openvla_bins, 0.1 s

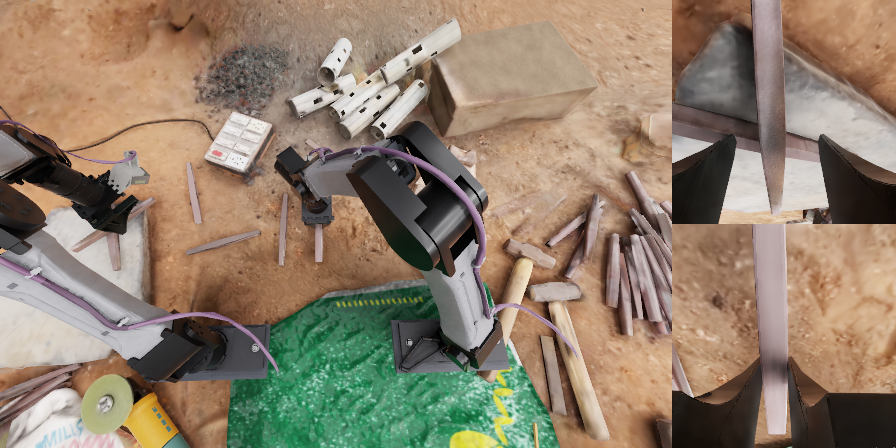R -49 -1 680, -2 19 98, 100 -2 3, 19. L -557 -7 616, 3 34 94, 76 60 -24, 63. Camera 676, 1 -36 -93

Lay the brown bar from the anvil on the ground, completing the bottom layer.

128 129 130 128 128 128 0 128 128 128 128 128 128 184
